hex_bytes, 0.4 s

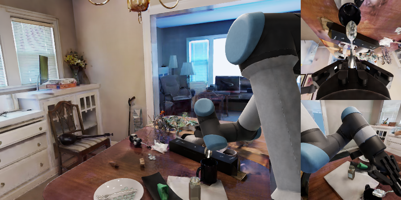R 288 356 964, 30 62 72, -92 0 38, 13. Camera 595, -1 18 98, 100 3 0

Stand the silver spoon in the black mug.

9107E58477FA72A805FFF
